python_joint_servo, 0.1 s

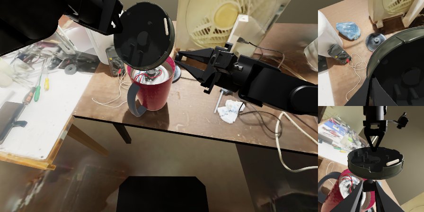R joints -60 50 89 -126 -22 -16 6, 475 -26 312, 48 88 -2, 69 -37 63, 19. L joints 73 -45 -70 122 71 44 -68, 568 128 327, 56 -32 -77, -50 -87 0, 3. Torso joints 14. Base. Camera 217 24 534, 51 0 -86, 0 -100 0
right.servo_j([-1.039, 0.877, 1.556, -2.201, -0.389, -0.282, 0.103])
right.gripper.move(0.019)
left.servo_j([1.279, -0.777, -1.229, 2.134, 1.242, 0.760, -1.185])
left.gripper.move(0.003)
torso.move(0.014)
base.move(0.000, 0.000, 0.000)

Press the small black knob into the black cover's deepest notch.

right.servo_j([-1.054, 0.877, 1.549, -2.200, -0.389, -0.283, 0.108])
right.gripper.move(0.000)
left.gripper.move(0.000)
